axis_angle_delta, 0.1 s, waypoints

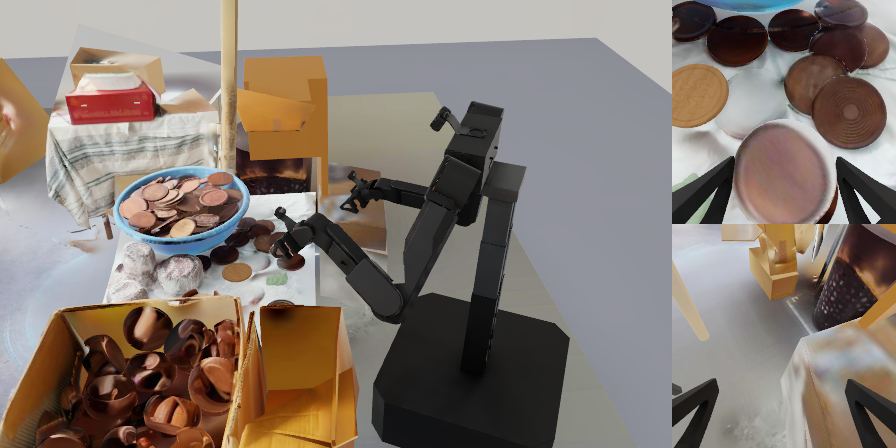R 603 -285 -116, 83 -12 -54, -4 -99 15, 99. L 586 304 60, 68 -14 -72, -18 -98 1, 78. Base. Camera -154 1713 1229, 31 -77 -56, -93 -37 0

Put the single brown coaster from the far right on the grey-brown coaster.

right position: 0.0 0.0 0.0; rotation: -0.04 -0.99 0.16 0.1
left position: -5.0 10.6 0.3; rotation: -0.03 -0.09 1.00 7.7; gripper: 6.5
base: 0.0 0.0 0.1
